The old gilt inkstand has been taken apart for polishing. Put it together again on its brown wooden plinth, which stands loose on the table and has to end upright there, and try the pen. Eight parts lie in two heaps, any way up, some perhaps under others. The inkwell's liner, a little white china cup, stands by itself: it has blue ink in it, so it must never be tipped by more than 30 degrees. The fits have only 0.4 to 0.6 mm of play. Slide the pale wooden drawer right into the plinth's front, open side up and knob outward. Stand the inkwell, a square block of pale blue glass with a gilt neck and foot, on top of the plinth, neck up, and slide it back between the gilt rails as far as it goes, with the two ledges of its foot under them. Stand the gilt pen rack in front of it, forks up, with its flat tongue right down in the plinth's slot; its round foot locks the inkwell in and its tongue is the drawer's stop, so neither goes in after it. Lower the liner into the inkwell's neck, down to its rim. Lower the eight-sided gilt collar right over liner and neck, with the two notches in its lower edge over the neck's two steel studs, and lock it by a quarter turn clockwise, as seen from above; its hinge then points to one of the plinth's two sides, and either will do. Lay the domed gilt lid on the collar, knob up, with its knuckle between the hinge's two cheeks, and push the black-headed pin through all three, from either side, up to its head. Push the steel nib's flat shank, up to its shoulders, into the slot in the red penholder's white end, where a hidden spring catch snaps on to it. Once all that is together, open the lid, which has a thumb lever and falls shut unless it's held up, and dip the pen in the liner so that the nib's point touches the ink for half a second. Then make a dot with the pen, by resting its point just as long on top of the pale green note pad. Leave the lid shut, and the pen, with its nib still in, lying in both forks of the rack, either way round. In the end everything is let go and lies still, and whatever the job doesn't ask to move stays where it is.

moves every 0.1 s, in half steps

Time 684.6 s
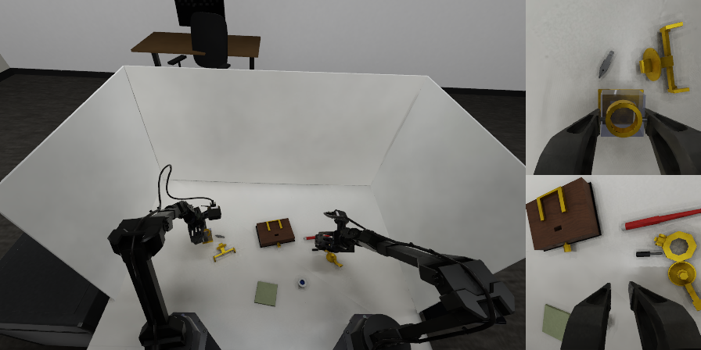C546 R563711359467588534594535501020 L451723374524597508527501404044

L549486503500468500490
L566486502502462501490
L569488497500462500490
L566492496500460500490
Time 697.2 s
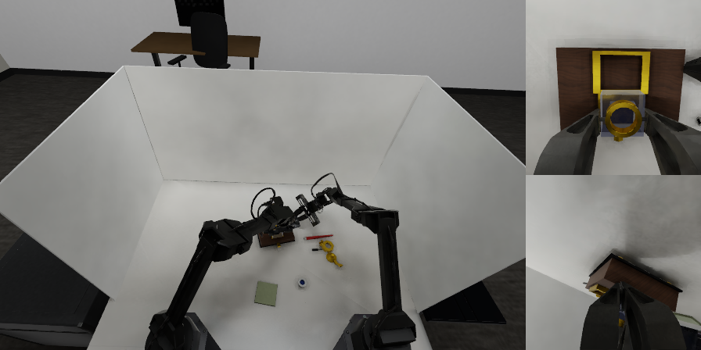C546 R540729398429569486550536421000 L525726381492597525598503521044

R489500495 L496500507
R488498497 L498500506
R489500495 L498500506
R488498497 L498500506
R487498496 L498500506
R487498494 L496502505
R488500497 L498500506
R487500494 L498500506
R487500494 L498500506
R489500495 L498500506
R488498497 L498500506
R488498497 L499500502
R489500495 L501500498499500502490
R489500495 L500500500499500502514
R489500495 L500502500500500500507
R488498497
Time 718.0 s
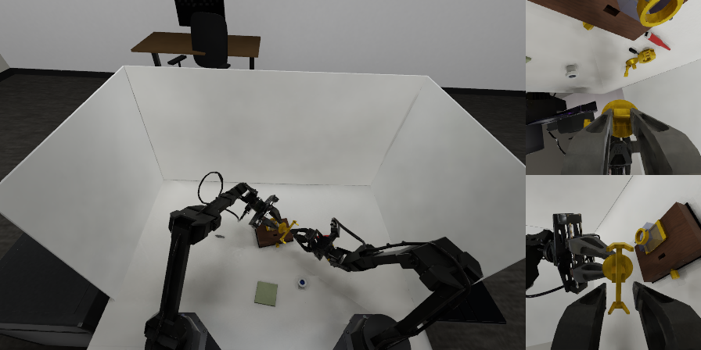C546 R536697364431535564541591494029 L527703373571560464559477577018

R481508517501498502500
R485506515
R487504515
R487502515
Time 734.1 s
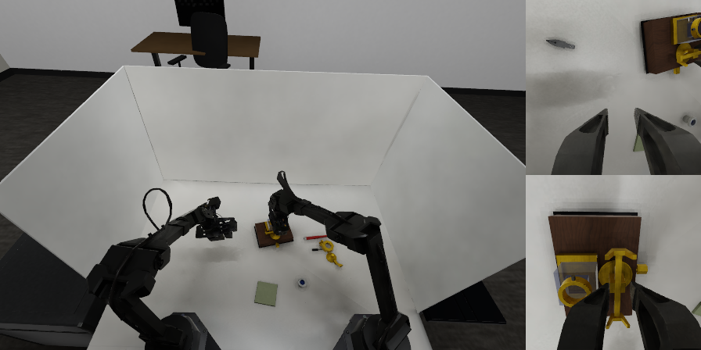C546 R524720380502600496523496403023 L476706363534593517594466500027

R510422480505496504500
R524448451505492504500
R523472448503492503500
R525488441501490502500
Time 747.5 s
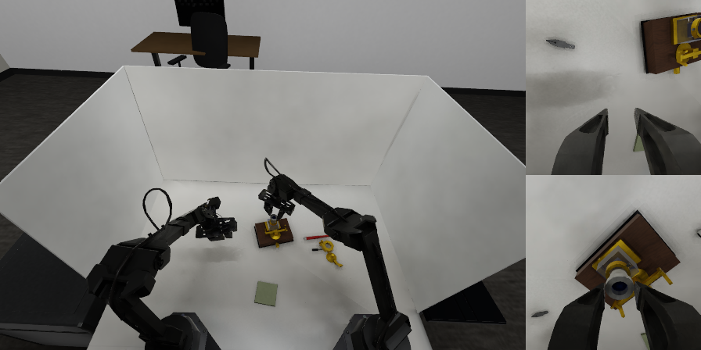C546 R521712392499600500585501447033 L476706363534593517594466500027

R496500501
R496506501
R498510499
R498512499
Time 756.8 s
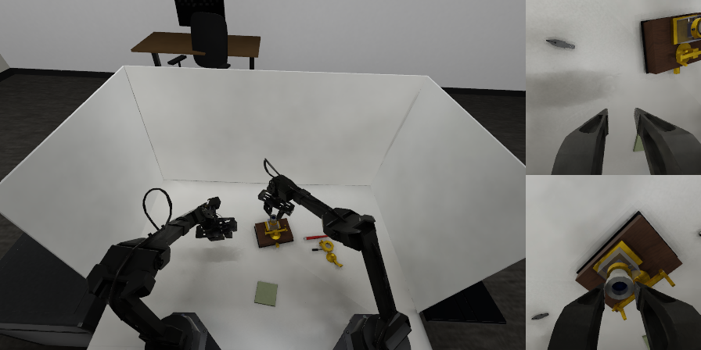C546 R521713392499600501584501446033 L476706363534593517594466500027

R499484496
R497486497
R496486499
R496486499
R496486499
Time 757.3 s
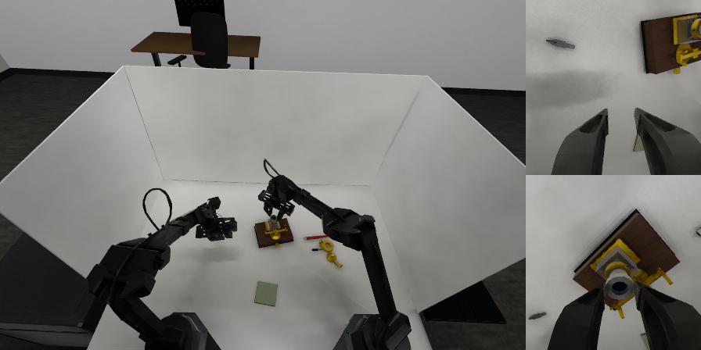C546 R521713391500600500585500447033 L476706363534593517594466500027

R496486499
R498486501
R497486503
R497488503
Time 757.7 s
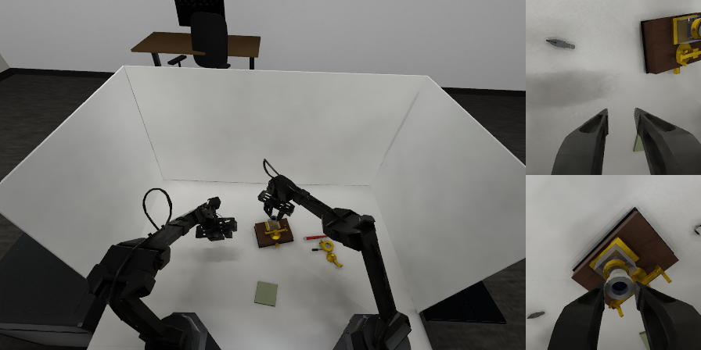C546 R521713391500600499585499447033 L476706363534593517594466500027

R498488506
R499490504
R499492504
R499496502
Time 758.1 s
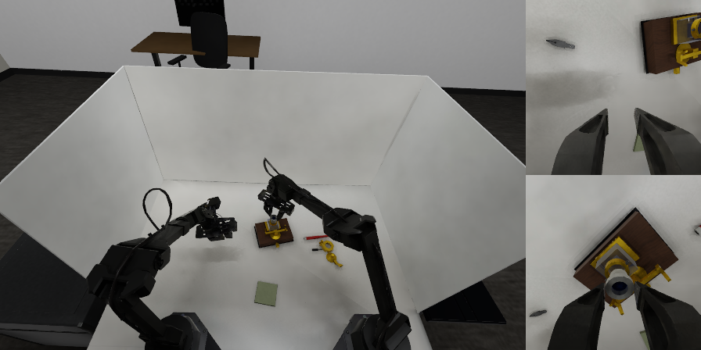C546 R521711391500600499585500447033 L476706363534593517594466500027

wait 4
R501504504
R502508507502500501490
R500510506
R503510505
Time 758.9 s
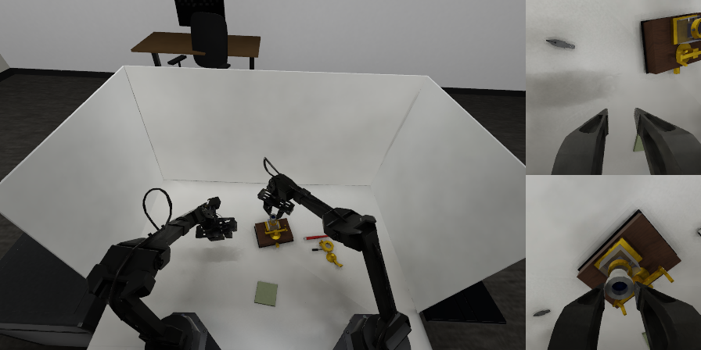C546 R520711392498600501585502447033 L476706363534593517594466500027

R504510501
R504510499
R504510499
R504510499
R504510499
R504508499
R502508499
R502508499
R503508497
R502504499
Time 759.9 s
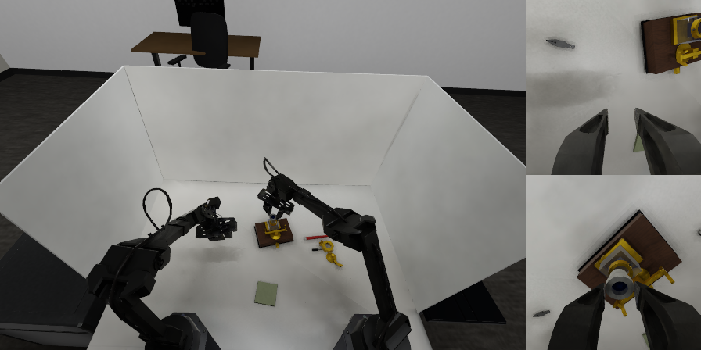C546 R520712392499600501585502447033 L476706363534593517594466500027

R502504499
R502504499
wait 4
R501498498
R502498499
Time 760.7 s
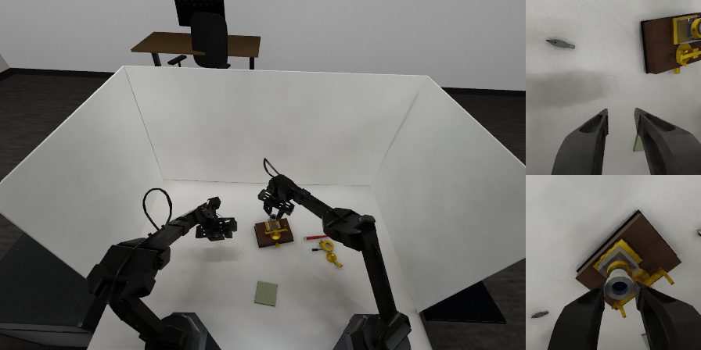C546 R521712392499600500585501447033 L476706363534593517594466500027

hold
R502496501
R500496500
R500498500
R500500500
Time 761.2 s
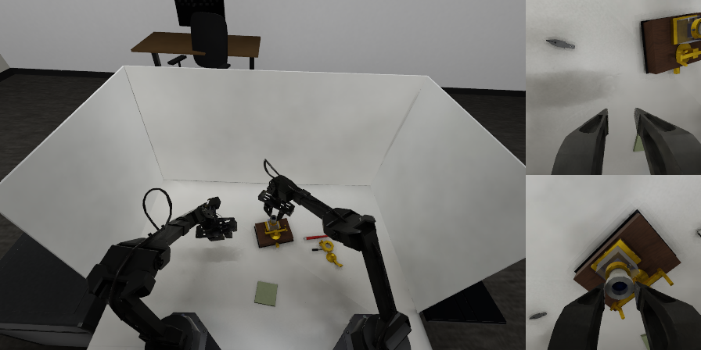C546 R521713391499600500585501447033 L476706363534593517594466500027

hold
R500498500
R500500500
R500502500
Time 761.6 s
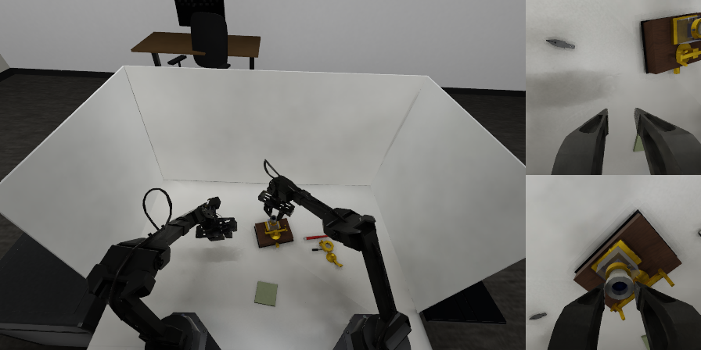C546 R521713391499600501585501447033 L476706363534593517594466500027

R500502500
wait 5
R500508500
R500514500
R500514500
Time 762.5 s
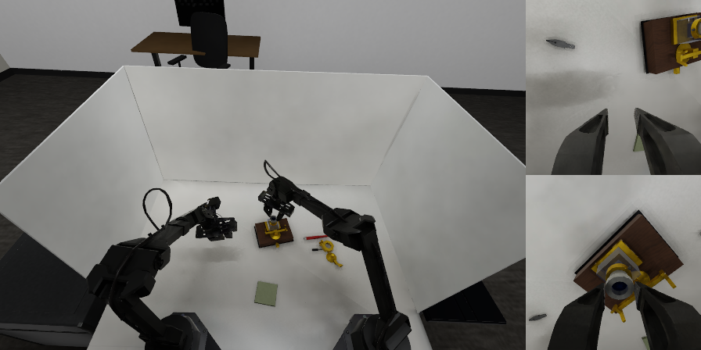C546 R521715391499600501585502447033 L476706363534593517594466500027

R500516500
R499518502
R499518502
R500512500
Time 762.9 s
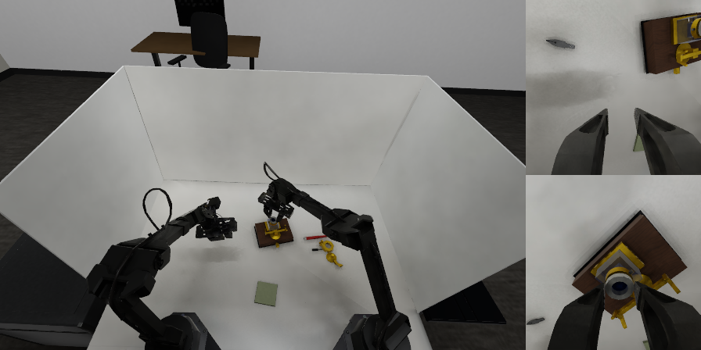C546 R521717392499600501585501447033 L476706363534593517594466500027

R500506500
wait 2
R500500500
R496498499
R498498499498500501515
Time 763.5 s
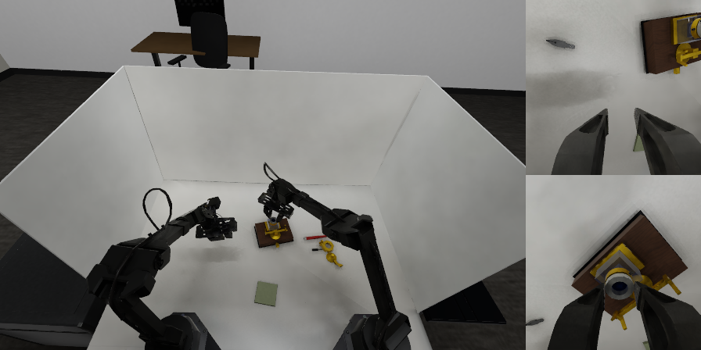C546 R521717392499600501585501447034 L476706363534593517594466500027

R498496499499500502515
R498498501500500500511
R498496501
R496496501
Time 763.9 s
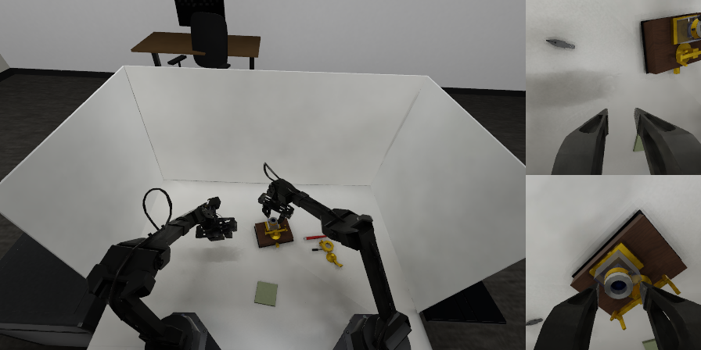C546 R521718391499600500585501447046 L476706363534593517594466500027

R497496503
hold
R498486501
R500476500
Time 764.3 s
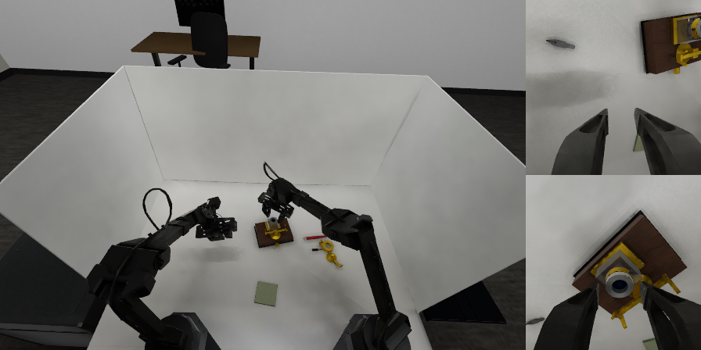C546 R521717392499600500585501447046 L476706363534593517594466500027

R501446498
R500416500
R527424493508486502500
R554450486512474503500
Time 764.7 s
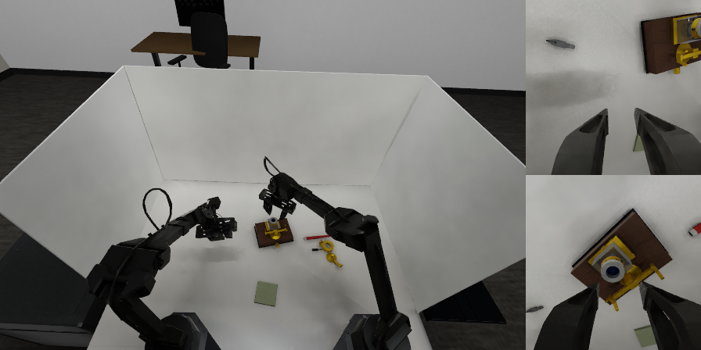C546 R523709390500600500588500452046 L476706363534593517594466500027

R552476484510478503500
R563492483510478501500
R569502476512472501500
R560504478510474501500
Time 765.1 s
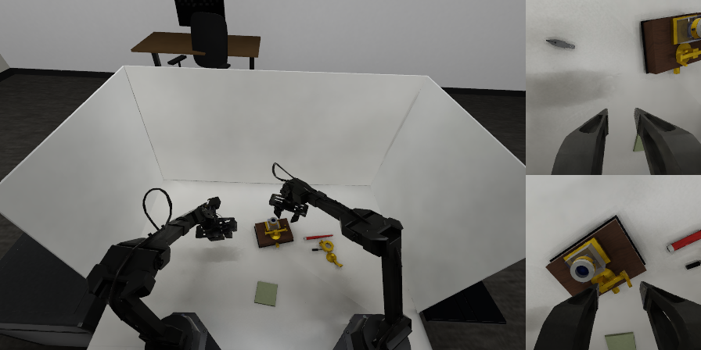C546 R534709386498600505594503467046 L476706363534593517594466500027

R565504477511474499500
R570508472511470499500
R563506476510474501500
R565508477510474501500
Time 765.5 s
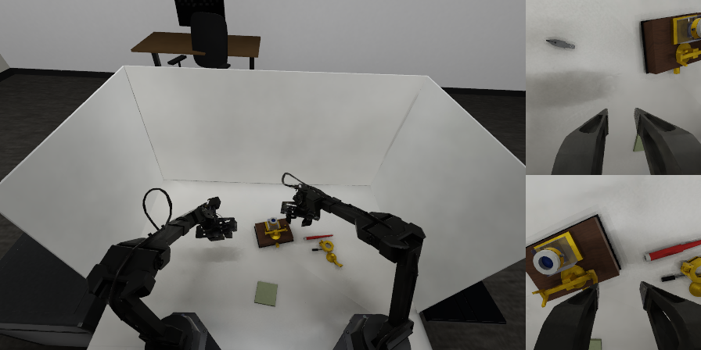C546 R545711382497599510599504484046 L476706363534593517594466500027

R570512472511470499500
R561512474508476500500
R563512474510474501516
R571516470510472501516
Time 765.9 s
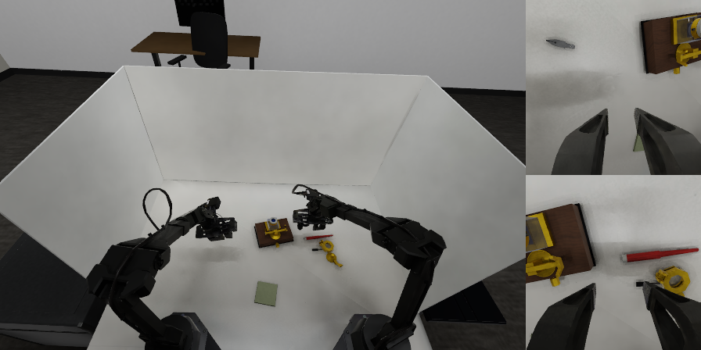C546 R556714378495599515600504503057 L476706363534593517594466500027

R561512474508476500509
R565516470508476500500
R568518467508472500500
R562516472508476500500
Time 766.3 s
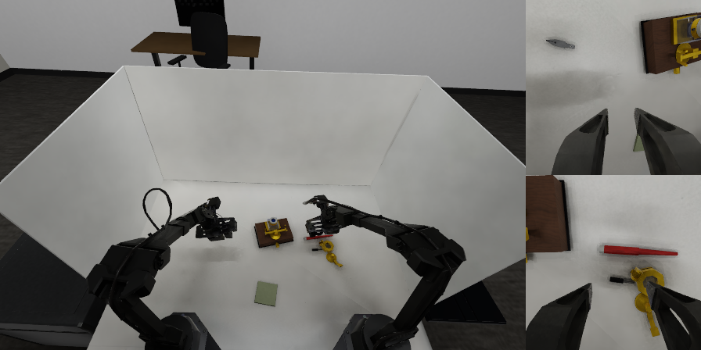C546 R567716374493598519598503522062 L476706363534593517594466500027

R562516472508478500500
R558516473508478500500
R554518472506480500500
R540514476504486501500
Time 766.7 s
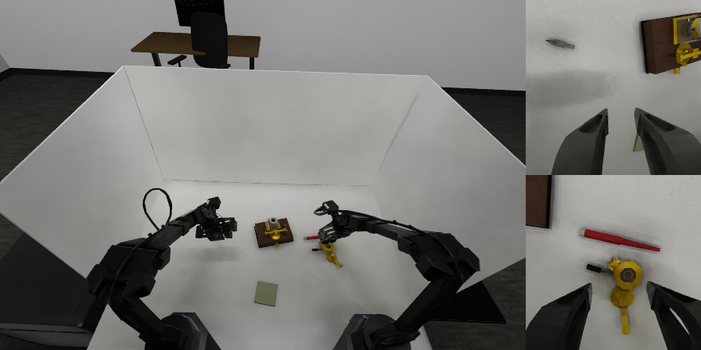C546 R577718370490597523593501536062 L476706363534593517594466500027

R525520484502492501500
R513528489
R509532492500498500500
R510534488498498501500
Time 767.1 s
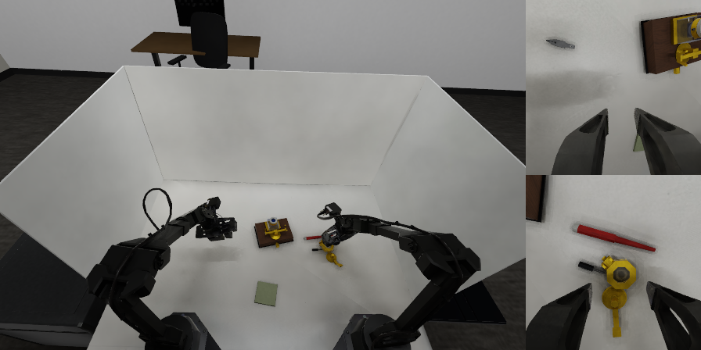C546 R579721370489596525592500540062 L476706363534593517594466500027

R510532488
R508530486496498501500
R508530486
R508530486
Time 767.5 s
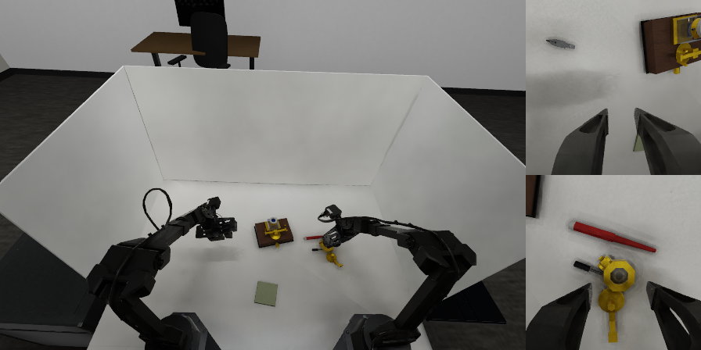C546 R580724370488596525591500542062 L476706363534593517594466500027

R508526488
R504522487
R502516486
R502514486
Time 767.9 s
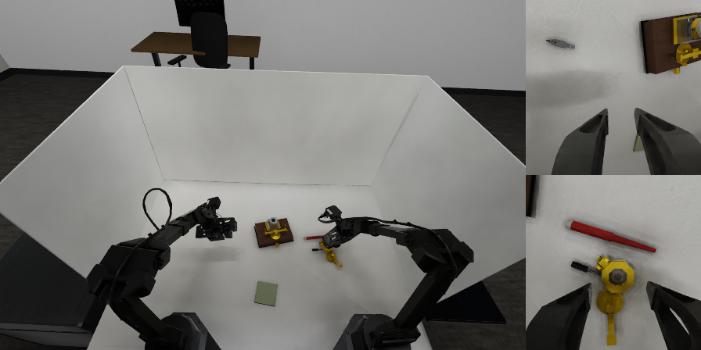C546 R581725371488596525591500542062 L476706363534593517594466500027

R502514484
R502514484
R503510490
R502506494
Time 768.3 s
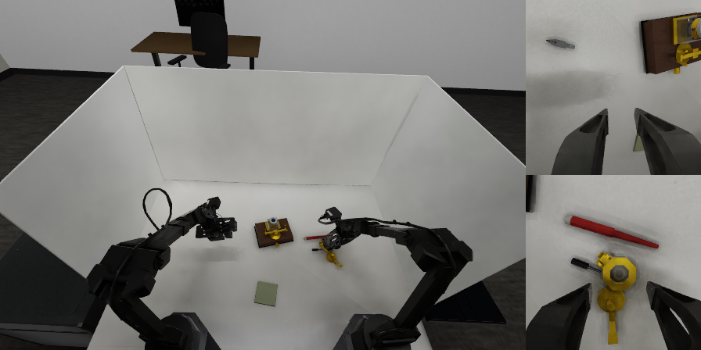C546 R581726369488596524591501542062 L476706363534593517594466500027

R501504498
hold
hold
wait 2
R497514503
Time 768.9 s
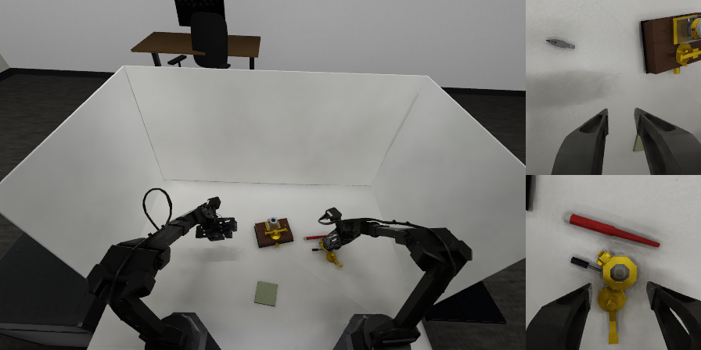C546 R581727369488596523591501541062 L476706363534593517594466500027

R498524506
R495528509
R495520511502500499500
R494514513
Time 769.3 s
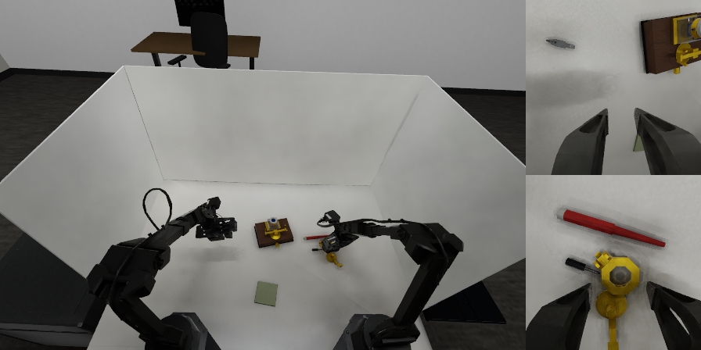C546 R581732369489597523591501541062 L476706363534593517594466500027

R494512513
R492512514
R490510514
R490510514
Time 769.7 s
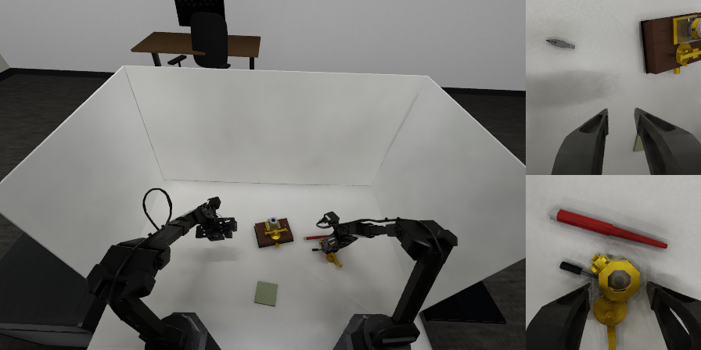C546 R581735369489597523592501540062 L476706363534593517594466500027

R490506514
R492500514
R493498510
R493496510
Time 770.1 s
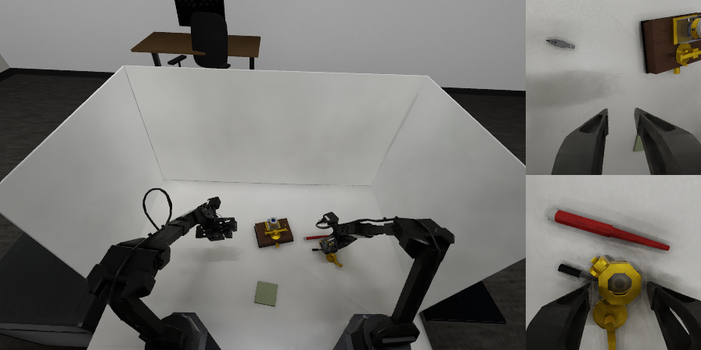C546 R581736370489597523591501540062 L476706363534593517594466500027

R493496510
R493494510
R491496508
R497498503
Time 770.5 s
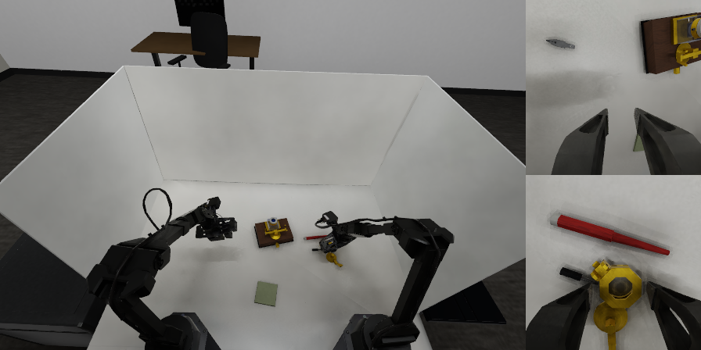C546 R580736371489597524591500541062 L476706363534593517594466500027

hold
hold
hold
R500500500500500500471
R500500500500500500471
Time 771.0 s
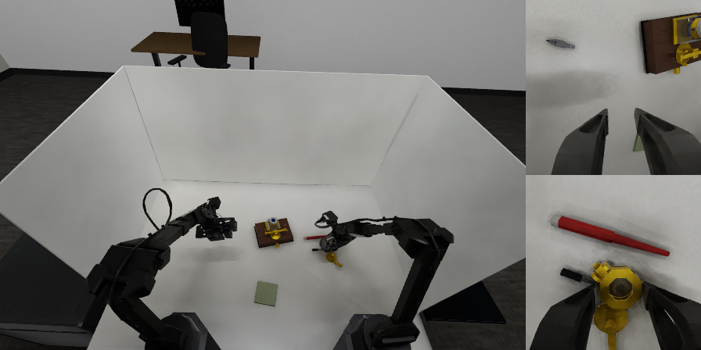C546 R580736371489596524591500541048 L476706363534593517594466500027

R500500500500500500483
R500500500500500500488
R500500500500500500488
R500500500500500500488
R500476500
R500452500
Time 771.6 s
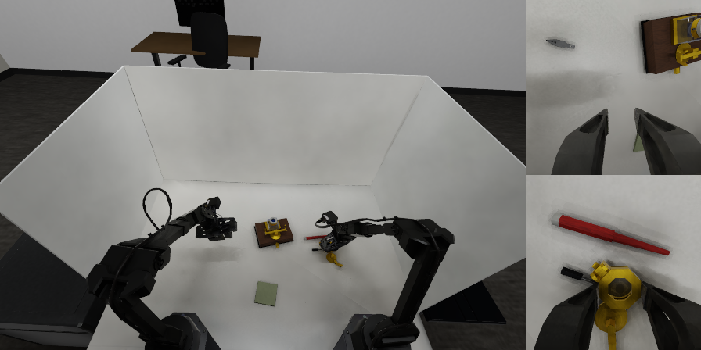C546 R580734370489597523591501541046 L476706363534593517594466500027

R499428502
R498418506
R499442504
R499468504
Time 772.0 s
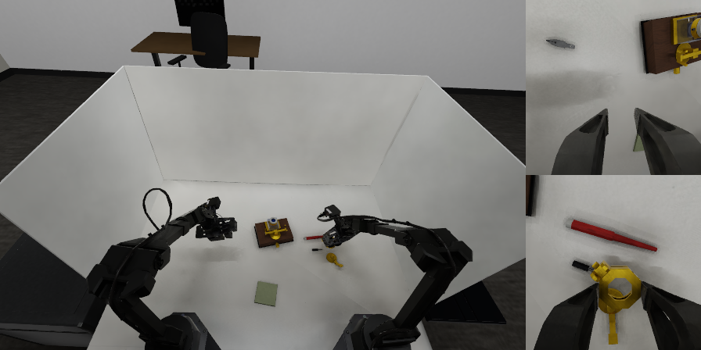C546 R580725370489597523591501542046 L476706363534593517594466500027

R499486504
R498488506
R498490506
R498490506
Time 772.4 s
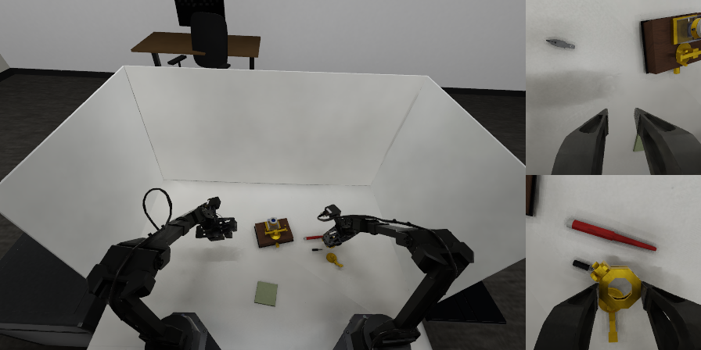C546 R580724370489597523591500542046 L476706363534593517594466500027

R499492504
R499494504
hold
hold
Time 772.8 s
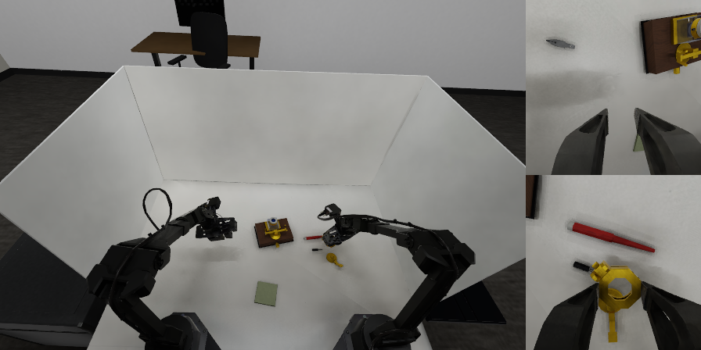C546 R580723371489596524591500541046 L476706363534593517594466500027

hold
R484492504500484500490
R466484509500468500490
R457482513500458500490
R452480514500456500490
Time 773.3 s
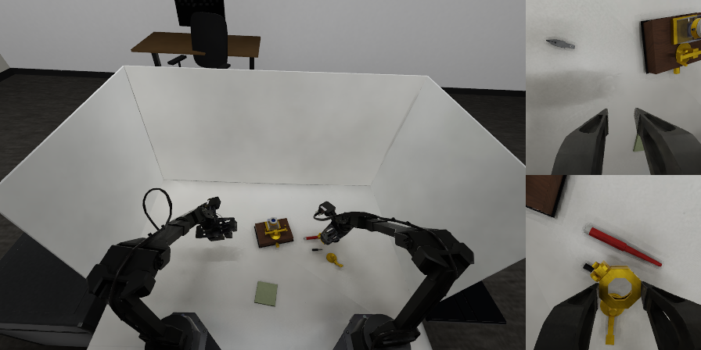C546 R575720373485596522581500558046 L476706363534593517594466500027

R455484512499456502490
R453486512498456501490
R456490510498458501490
R454492510496456501490
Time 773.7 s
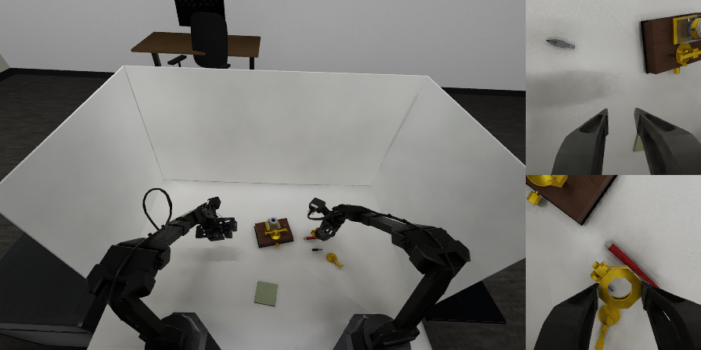C546 R567716376479596518562499578046 L476706363534593517594466500027

R454494510496456501490
R456494510498458499490
R456496508498458499490
R456496510498456501490
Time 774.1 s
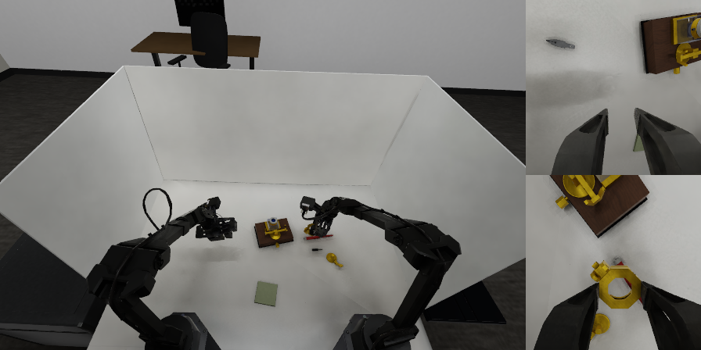C546 R559713378475596512538498592046 L476706363534593517594466500027

R456498510496456501490
R455496512496456501490
R456498510496456499490
R454496510498456501490
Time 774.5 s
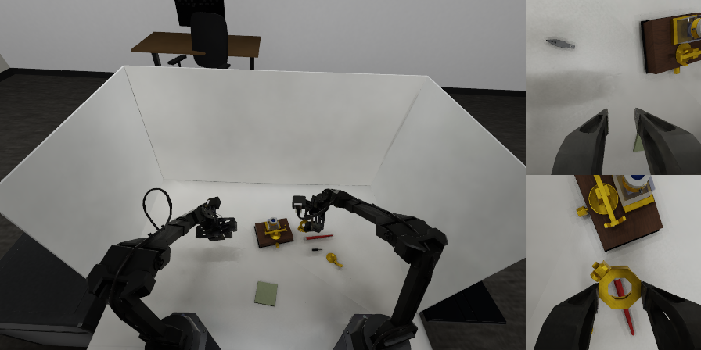C546 R552711381473596505511498599046 L476706363534593517594466500027

R454498508498456501490
R455498512498456501490
R455498512498456499490
R456498510498456499490
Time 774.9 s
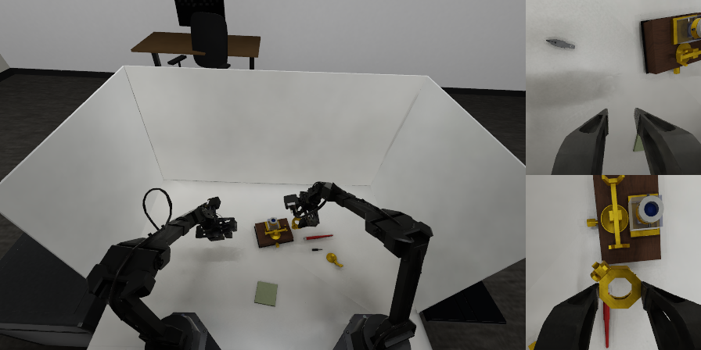C546 R544709383473596498484498599046 L476706363534593517594466500027

R456498510496456499490
R456500510496456499490
R457500511498456501490
R456500510498454501490
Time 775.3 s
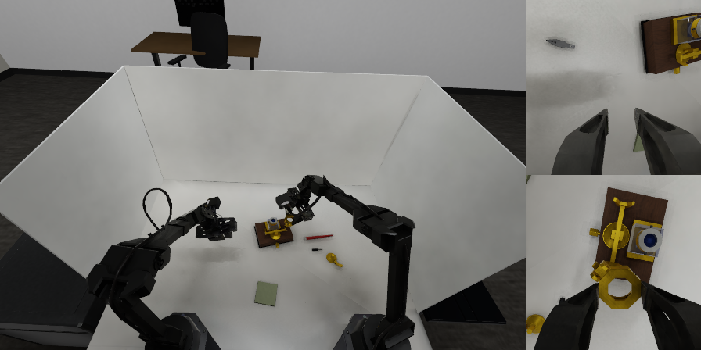C546 R537708386475596490457498590046 L476706363534593517594466500027

R457500511498456499490
R456500510498456499490
R456502510498454499490
R456502510498454499490
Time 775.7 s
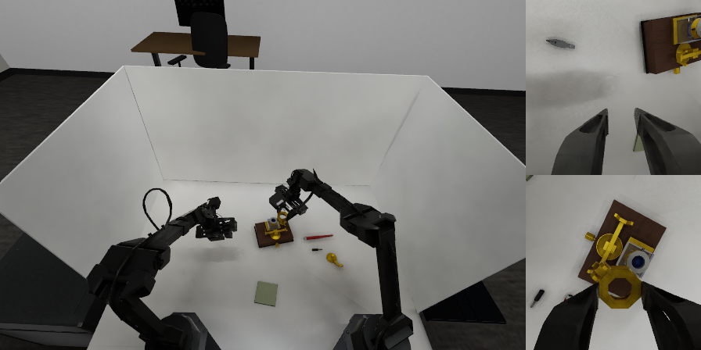C546 R529707388479596484434498575046 L476706363534593517594466500027

R460502509496456499490
R462502508498462501490
R472502504498470501490
R482510503498482499490
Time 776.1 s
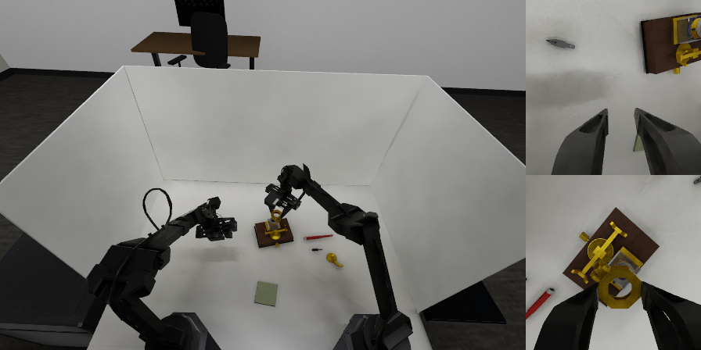C546 R523707390482596480420498560046 L476706363534593517594466500027

R489514501498488499490
R496518501498492499490
R494518498498492499490
R494518500498492499490
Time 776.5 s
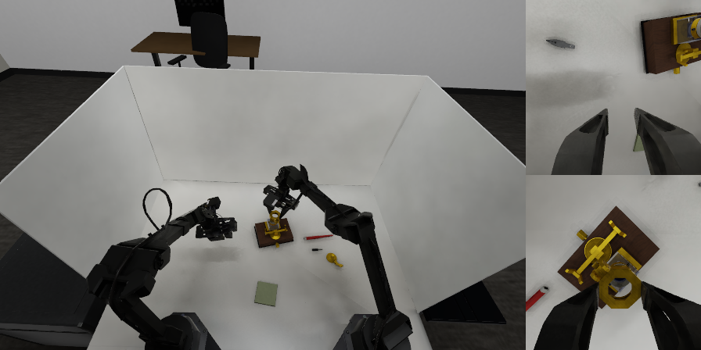C546 R522710391484596479417498556046 L476706363534593517594466500027

R492518498498492501490
R494512498499494502490
R497506497
R497504497
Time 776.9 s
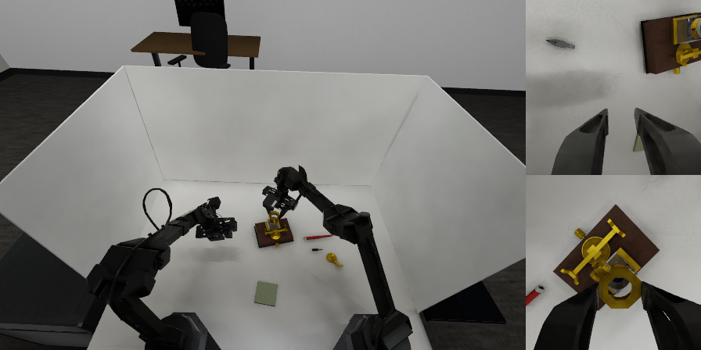C546 R522712391484596479416498554046 L476706363534593517594466500027

R497502495
R499502496
R499502496
R499502496
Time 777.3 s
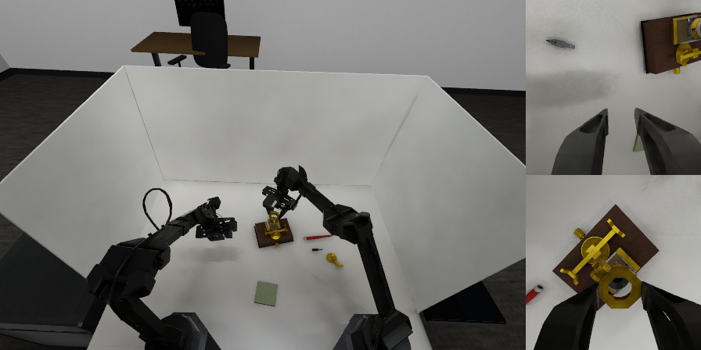C546 R521712391484596479416498554046 L476706363534593517594466500027

R499502496
R499502496
R501502496
R501504496
R501504498
hold
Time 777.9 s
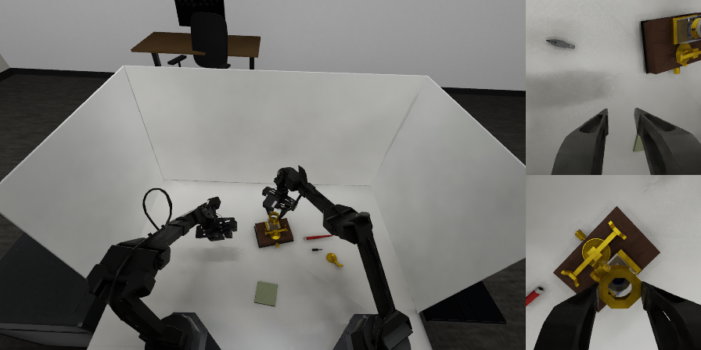C546 R521712391484596478416498554046 L476706363534593517594466500027

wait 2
R499506498499500498490
R497510495499500496490
R497508495
hold
